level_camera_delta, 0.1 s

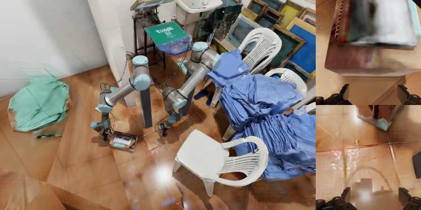R 33 1683 739, -38 92 -9, -32 -4 95, 88. L -568 1754 716, 32 95 -6, -21 0 -98, 88. Camera 999, 0 83 56, 100 0 0

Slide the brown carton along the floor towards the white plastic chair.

R500500500 L511519495
